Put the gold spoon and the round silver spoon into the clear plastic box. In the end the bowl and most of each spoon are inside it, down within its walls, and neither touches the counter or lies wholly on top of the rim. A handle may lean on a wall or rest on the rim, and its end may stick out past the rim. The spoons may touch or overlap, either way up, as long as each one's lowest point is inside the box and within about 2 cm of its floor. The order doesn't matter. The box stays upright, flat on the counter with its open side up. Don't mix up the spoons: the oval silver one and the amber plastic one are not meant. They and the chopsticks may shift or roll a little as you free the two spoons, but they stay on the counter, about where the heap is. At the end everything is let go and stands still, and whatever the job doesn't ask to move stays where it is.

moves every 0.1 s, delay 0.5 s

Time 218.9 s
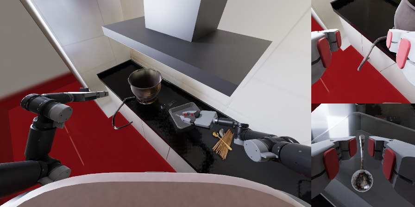C550 R555697381436557551562499578029e613599284 L393635387498566575600504500105e389612269 E500550

R507487504501502499517e498495493 L500503500e500489487
R503487500500501500506 Le500486486
R500488498 L500502499
R499494498 L500504499
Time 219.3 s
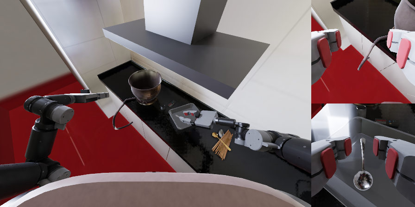C551 R559697377435556551562500578068e618599281 L399641385498566575600504499104e393616266 E500550

R501497502 L501505501
L501505500
L500504500
L500502500
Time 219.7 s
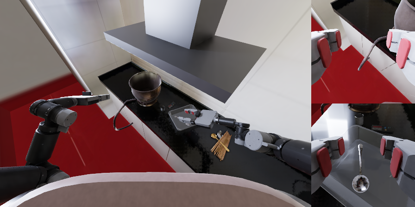C550 R557694379436556553563500577085e614598280 L395642387498566575600504498106e389614265 E500550

hold
hold
hold
hold
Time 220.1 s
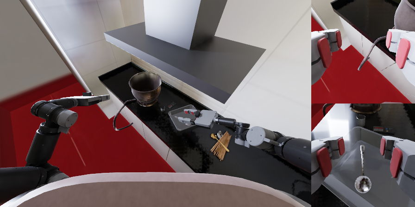C550 R556694378436556553564500577085e613597280 L394643387499566575600504498105e388615264 E500550

hold
hold
hold
hold
